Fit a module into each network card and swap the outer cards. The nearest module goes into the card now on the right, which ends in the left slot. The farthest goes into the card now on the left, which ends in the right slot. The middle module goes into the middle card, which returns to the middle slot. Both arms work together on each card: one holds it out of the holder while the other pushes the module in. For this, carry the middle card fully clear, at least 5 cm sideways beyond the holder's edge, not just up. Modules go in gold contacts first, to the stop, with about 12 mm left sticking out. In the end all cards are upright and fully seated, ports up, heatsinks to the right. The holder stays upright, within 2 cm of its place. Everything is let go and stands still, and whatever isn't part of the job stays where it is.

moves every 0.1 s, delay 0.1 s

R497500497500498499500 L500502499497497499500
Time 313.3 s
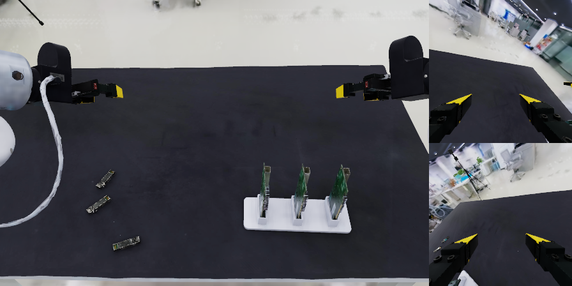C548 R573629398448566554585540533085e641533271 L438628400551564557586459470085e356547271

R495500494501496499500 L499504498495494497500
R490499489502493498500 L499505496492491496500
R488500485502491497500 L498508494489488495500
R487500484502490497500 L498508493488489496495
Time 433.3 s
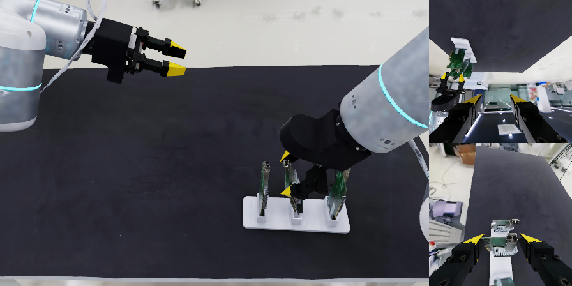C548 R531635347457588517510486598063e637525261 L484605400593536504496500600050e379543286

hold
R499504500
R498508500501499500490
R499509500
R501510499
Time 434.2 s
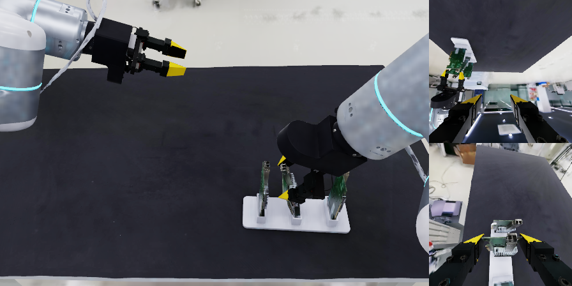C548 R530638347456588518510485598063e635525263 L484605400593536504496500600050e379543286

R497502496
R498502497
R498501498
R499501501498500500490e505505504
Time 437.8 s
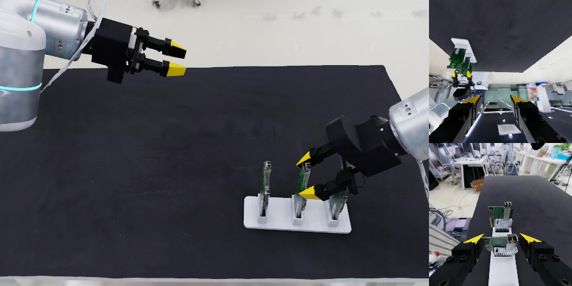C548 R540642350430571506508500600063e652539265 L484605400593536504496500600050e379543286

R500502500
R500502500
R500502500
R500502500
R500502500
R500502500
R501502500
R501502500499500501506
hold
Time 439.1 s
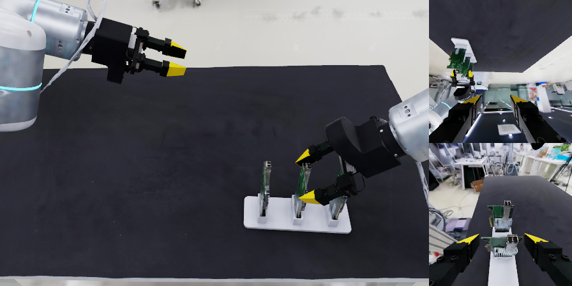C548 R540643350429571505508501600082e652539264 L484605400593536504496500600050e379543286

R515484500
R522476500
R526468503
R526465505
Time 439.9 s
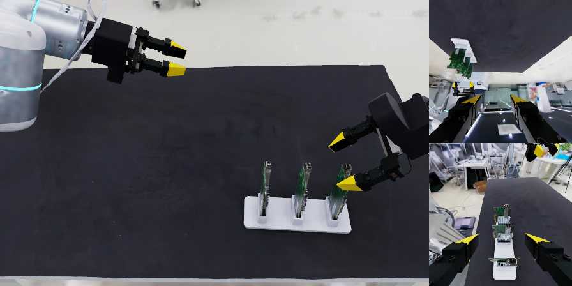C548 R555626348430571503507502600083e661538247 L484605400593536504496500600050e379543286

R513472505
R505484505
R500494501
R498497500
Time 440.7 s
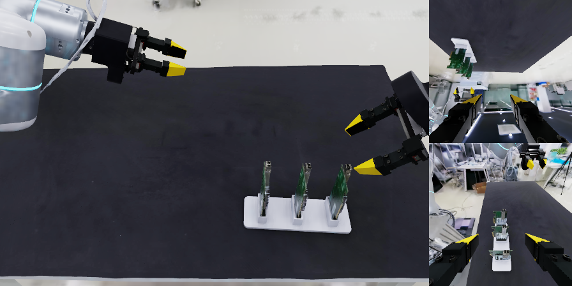C548 R559619349429571506508500600083e662539241 L484605400593536504496500600050e379543286

hold
hold
hold
hold
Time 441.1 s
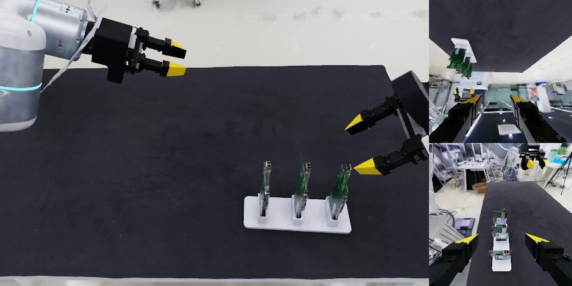C548 R559619349429570506508500600083e662539241 L484605400593536504496500600050e379543286

hold
hold
hold
hold
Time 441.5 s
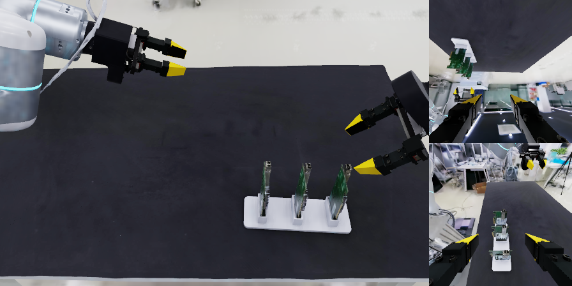C548 R559619349429570506508500600083e662539241 L484605400593536504496500600050e379543286

hold
hold
hold
hold
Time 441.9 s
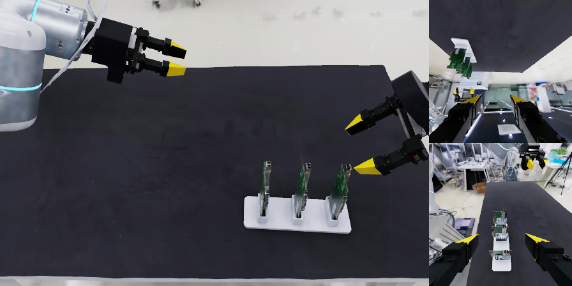C548 R559619349429570506508500600083e662539241 L484605400593536504496500600050e379543286

done
